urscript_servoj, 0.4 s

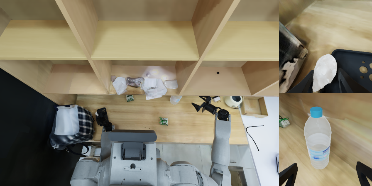R joints 18 -42 -27 102 -28 -19 60, 505 -460 247, 67 66 -34, 70 -71 2, 89. L joints -24 0 3 -112 6 29 -40, 427 379 32, 62 64 -45, 60 -76 -26, 35. Camera 76 -32 1280, 42 3 -91, 3 -100 -1
servoj([0.3208, -0.7280, -0.4710, 1.7799, -0.4818, -0.3259, 1.0405]) # right
rq_move(3) # right
servoj([-0.4219, 0.0005, 0.0606, -1.9559, 0.1125, 0.4977, -0.6959]) # left
rq_move(156) # left

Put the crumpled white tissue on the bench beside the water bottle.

servoj([0.3325, -0.7296, -0.4771, 1.7806, -0.4866, -0.3216, 1.0573]) # right
rq_move(0) # right
servoj([-0.4268, 0.0185, 0.0587, -1.9526, 0.1328, 0.5059, -0.7065]) # left
rq_move(230) # left
